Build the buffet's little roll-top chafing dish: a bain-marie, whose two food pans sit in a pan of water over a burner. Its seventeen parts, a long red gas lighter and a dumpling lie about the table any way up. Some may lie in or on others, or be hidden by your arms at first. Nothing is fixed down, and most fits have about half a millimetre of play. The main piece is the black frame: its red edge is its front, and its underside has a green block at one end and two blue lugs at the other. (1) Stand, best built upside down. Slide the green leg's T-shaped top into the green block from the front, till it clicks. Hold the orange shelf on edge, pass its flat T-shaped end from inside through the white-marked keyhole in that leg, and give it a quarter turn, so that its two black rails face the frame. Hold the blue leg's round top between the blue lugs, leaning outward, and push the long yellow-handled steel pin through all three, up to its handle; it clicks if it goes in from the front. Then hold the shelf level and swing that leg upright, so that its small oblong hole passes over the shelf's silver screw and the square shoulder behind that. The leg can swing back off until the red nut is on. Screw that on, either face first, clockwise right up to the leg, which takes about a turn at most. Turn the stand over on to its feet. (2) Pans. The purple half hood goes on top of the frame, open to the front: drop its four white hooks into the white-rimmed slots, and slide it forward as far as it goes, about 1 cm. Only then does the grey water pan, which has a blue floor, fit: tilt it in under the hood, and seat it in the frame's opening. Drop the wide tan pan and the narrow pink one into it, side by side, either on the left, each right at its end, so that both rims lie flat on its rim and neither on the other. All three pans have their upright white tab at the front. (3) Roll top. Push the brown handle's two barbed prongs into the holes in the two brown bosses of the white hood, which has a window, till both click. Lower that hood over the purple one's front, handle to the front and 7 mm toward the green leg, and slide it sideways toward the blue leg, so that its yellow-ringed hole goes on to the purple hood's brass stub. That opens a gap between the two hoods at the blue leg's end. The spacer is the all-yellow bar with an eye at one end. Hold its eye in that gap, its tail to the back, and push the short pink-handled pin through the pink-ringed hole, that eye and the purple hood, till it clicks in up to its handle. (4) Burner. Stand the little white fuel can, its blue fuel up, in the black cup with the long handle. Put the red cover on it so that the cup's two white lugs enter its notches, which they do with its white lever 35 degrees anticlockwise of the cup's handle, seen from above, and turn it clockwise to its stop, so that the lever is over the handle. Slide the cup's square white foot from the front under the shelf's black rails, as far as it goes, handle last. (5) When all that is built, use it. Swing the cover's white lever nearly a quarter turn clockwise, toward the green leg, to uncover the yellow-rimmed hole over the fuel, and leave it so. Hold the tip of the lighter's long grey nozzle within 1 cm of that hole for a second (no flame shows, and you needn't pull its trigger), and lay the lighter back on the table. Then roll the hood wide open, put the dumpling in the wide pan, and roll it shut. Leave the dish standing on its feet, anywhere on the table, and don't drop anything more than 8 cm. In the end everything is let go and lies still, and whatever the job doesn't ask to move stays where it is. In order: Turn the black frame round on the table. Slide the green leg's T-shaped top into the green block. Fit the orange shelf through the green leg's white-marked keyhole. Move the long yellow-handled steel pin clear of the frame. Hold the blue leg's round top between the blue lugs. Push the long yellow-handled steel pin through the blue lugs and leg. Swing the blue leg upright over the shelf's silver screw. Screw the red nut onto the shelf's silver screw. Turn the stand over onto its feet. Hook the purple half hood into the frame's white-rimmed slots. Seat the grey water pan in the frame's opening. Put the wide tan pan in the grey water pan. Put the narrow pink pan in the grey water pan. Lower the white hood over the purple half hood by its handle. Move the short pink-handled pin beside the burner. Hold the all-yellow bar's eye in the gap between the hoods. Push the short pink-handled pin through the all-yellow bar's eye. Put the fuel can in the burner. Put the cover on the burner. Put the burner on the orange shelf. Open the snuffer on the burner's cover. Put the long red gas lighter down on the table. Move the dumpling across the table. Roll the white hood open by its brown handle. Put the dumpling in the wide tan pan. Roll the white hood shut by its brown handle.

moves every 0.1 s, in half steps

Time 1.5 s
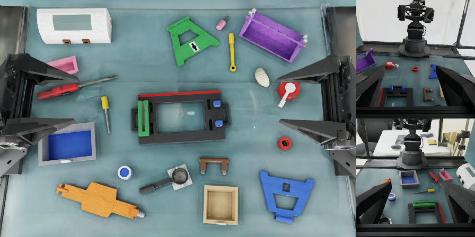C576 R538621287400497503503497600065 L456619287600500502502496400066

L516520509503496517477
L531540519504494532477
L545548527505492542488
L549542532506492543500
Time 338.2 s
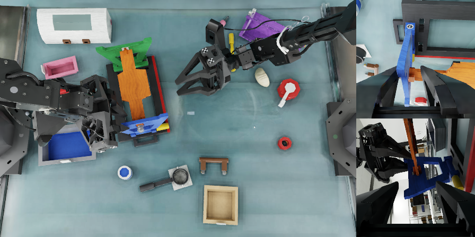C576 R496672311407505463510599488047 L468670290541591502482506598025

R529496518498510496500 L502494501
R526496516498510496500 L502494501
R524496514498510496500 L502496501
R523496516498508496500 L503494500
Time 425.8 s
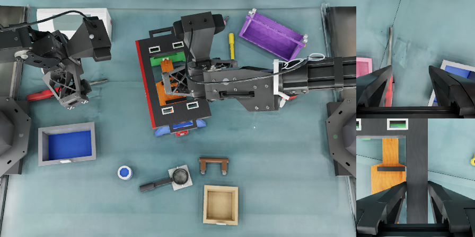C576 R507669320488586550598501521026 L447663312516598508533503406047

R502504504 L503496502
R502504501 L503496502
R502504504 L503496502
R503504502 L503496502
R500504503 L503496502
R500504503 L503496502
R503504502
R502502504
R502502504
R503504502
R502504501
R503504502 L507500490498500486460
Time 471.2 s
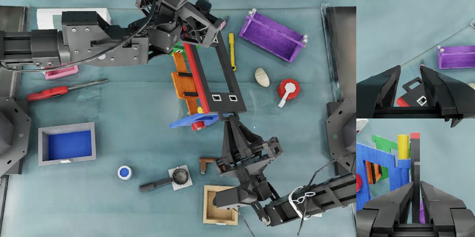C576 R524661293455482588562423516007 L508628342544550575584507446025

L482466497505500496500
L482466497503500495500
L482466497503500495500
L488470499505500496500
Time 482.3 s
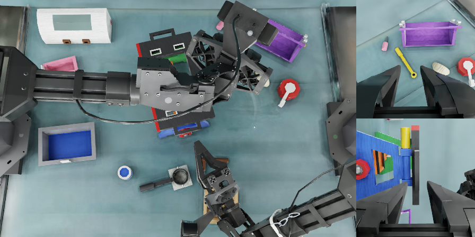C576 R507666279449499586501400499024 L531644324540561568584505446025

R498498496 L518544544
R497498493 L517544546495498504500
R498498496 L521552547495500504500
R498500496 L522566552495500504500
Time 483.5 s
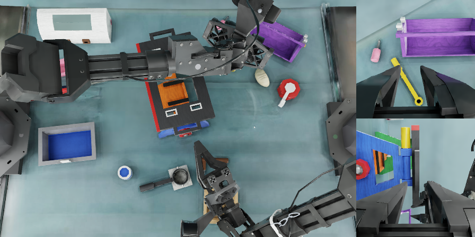C576 R507666279449499586500400499024 L540670345536569563584505447025

R498498496 L508544545
R498498496 L505534542
R498500496 L506530533497500500500
R498498496 L505528531
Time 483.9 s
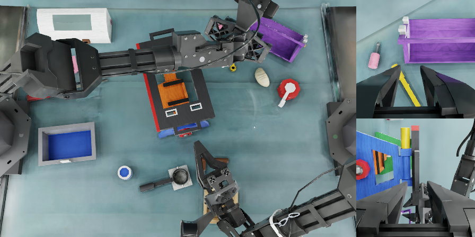C576 R507666279449499586501400499024 L541676351535570562585505447025

L505524528497500500500
R499500494 L503520527
L503514524
L503510519497500498500
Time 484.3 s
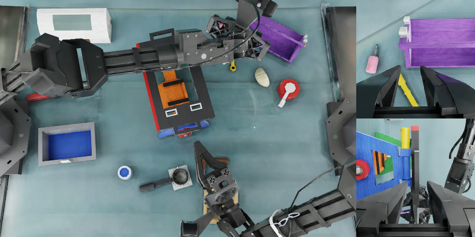C576 R507666279449499586501400499024 L542681354534571561585504447025

L502508518
L501510520
L500510522
L501506516
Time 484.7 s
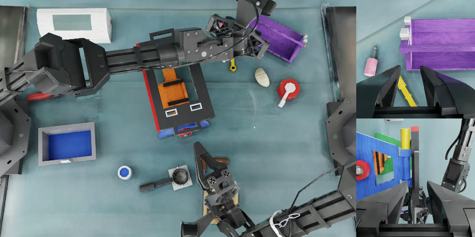C576 R507666278449499586501400500024 L542683355535572560585504447025

L501500513
L501498508
L501494508
L499494509
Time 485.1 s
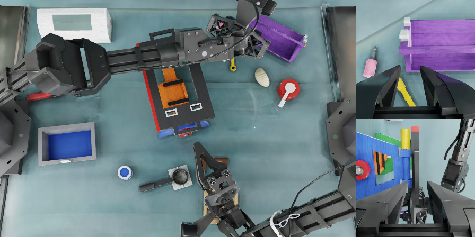C576 R507666278449499586501400500024 L542683356535572560585504447025

L499496509
L499498509
L497498508
L497498508
L499498509
L499498509
L497498508
L497498508
L499498509
L499498509
L499496509
L497498508
L500492510
L505482511500500497500
L509492519
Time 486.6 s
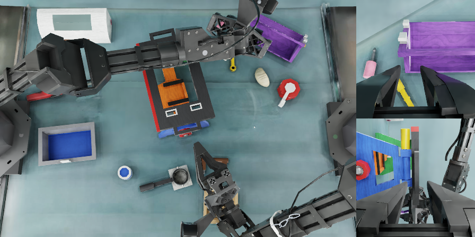C576 R507666278449499586501400500024 L543682356536571560584503446025

L509504526
L507512529
L502510528
L501506520
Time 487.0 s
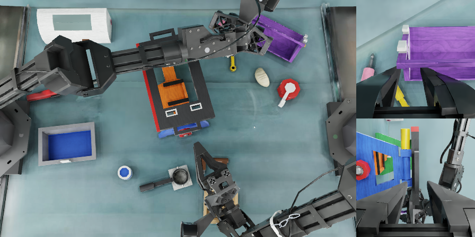C576 R507666278449499586501400500024 L545684359536571560585503447025

L502502518
L505504518
L503508519
L503506519
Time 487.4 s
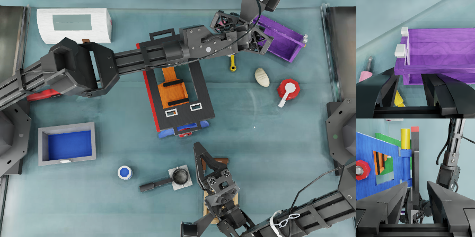C576 R507666278449499586501400500024 L546686360536571560584503446025

L502502518
L500498514
L498494510
L499494509
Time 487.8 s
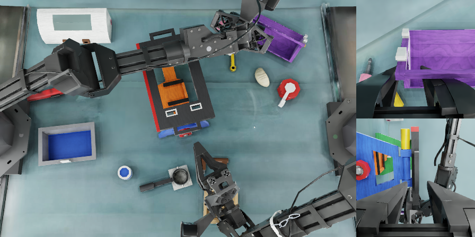C576 R507666278449499586501400500024 L546687361536572560585503447025

L499492509
L499494509
L499494509
L499494509
L499494509
L499494509
L498494510
L497496508
L499496504
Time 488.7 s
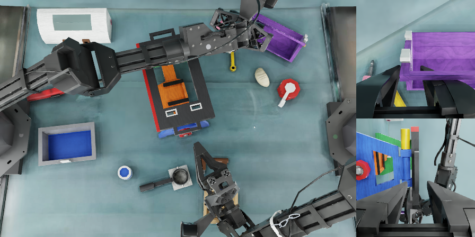C576 R507666278449499586501400500024 L545686362535572560585503447025

L502496501
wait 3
L498504499502500501500
L495508497500498503500
L495512497
L500504497
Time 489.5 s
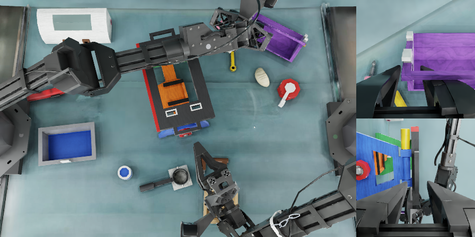C576 R507666278449499586501400500024 L545686363535571561585503447025

L504498498500500500500
L504496498
L502496497
hold
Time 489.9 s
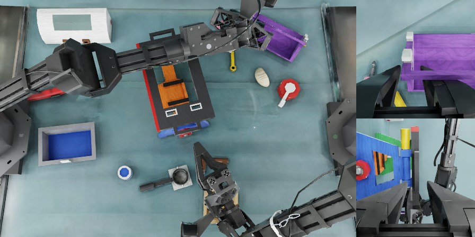C576 R507666278449499586501400500024 L545686363535571561585503448025

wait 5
L501498496
L502496497
L502496497
L502496497
L502496497
L501502496
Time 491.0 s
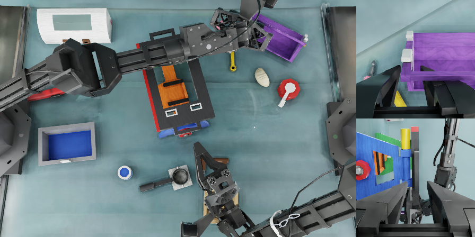C576 R507666278449499586501400500024 L545687363535571561585503447025

L496508495499502502500
L496506495
L499496494
L499488494500500500500
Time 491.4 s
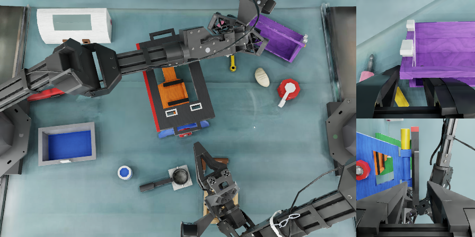C576 R507666278449499586501400500024 L544691362533573560584505447025

L504478498
L507468500501500496500
L510468500502500494500
L510470500502500494500
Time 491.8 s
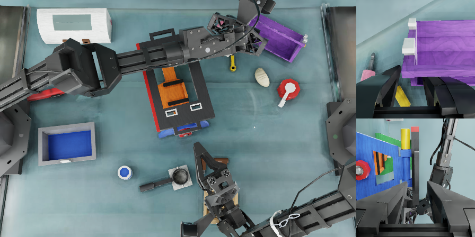C576 R507666278449499586501400500024 L543692362532573560585506447025

L510470500502500494500
L510470500502500494500
L510470500502500494500
L510470500502500494500
L510470500502500494500
L510470500502500494500
L508474499
L508476499
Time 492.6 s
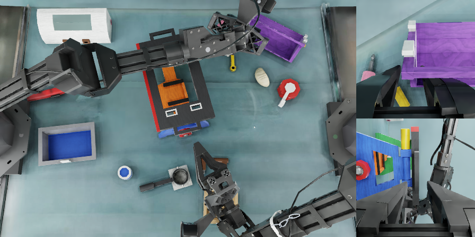C576 R507666278449499586501400500024 L544691362533573560585505447025

L508476499
L504482501
L503488500
L503490500
L503490500
L503490500
L503490500
L503488500
L503488500
L503490500
L503490500
L503490500
L503490500
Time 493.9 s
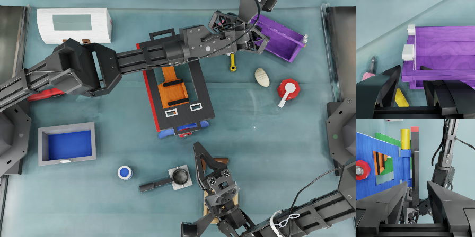C576 R507666278449499586501400500024 L544689362533573560585505447025

L503490500501500498475
L503490500501500498475
L503492500501500498487
L501496498500500500493
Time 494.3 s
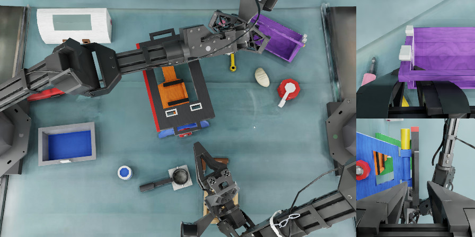C576 R507666278449499586501400500024 L544689362533572560585505447008

L500496500500500500493
L502494501500500497493
L502494501
L501496498
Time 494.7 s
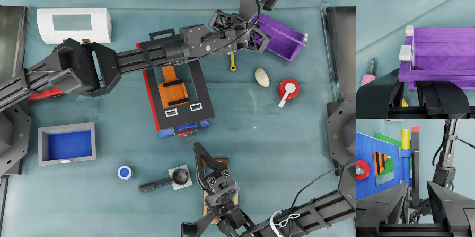C576 R507666278449499586501400500024 L545688362534572561585504447008

hold
hold
L497504498
L497504498
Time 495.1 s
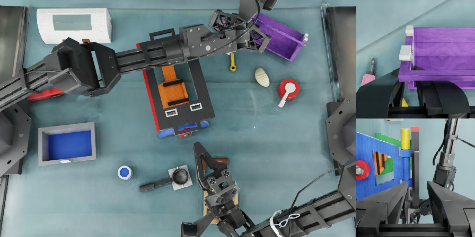C576 R507666278449499586501400500024 L545688362534572560585504447008

hold
hold
hold
R499498502500502500536 L500476500
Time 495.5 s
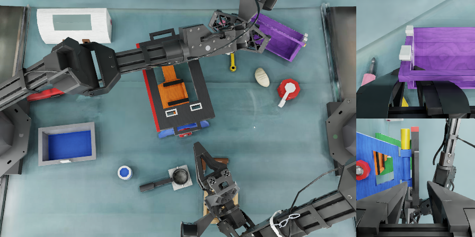C576 R507666278449499586501400500031 L544688362534572560585504447008

R500500500500500500536 L499452502
R499500502500500500522 L499426494
R500500500500500500505 L500410490499500494493
L500408490499500492493
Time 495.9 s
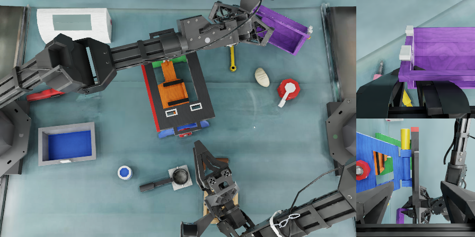C576 R507666278449499586501400500059 L544676362535572560585503448008

L495414482499502492493
L489426478497504493493
L489434478497504493493
L493452483
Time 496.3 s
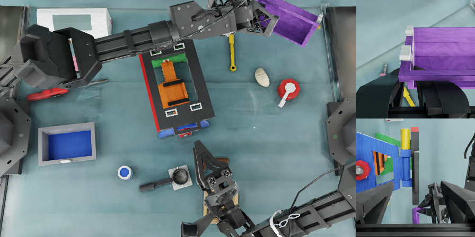C576 R507666278449499586501400500060 L542662359539570560585498447008

L493464483498500496493
L491470484498500496493
L493472483
L493476485498502496493
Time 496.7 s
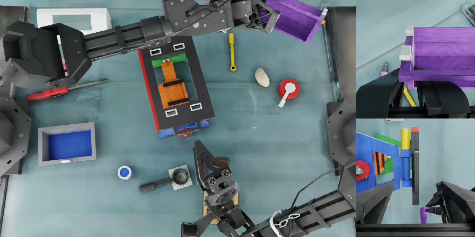C576 R507666278449499586501400500060 L541656357541569559584496447008

L495484487
L497488490
L497494490
L497494490497502500493
